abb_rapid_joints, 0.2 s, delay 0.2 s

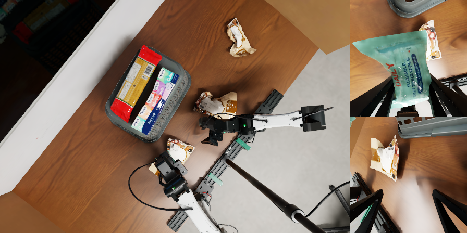R joints 44 60 22 -10 -12 28, 182 -33 83, 34 60 -72, 43 -78 -45, 90. L joints -18 72 59 -70 3 0, 211 179 149, 11 -7 -99, -29 -96 4, 53. Camera 324 25 1275, 2 -3 -100, -79 -61 0
T_ROB_R: MoveAbsJ [43.6,59.6,22.2,-9.8,-12.0,27.8], vmax, fine, tool0;
T_ROB_R: g_MoveTo 90.0;
T_ROB_L: MoveAbsJ [-17.5,72.2,58.9,-70.3,3.2,0.3], vmax, fine, tool0;
T_ROB_L: g_MoveTo 52.9;

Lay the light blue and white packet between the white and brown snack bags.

T_ROB_R: MoveAbsJ [36.6,48.7,29.1,-24.9,-7.9,24.0], vmax, fine, tool0;
T_ROB_R: g_MoveTo 90.4;
T_ROB_L: MoveAbsJ [-31.2,78.7,63.1,-67.8,-0.2,-16.6], vmax, fine, tool0;
T_ROB_L: g_MoveTo 13.4;
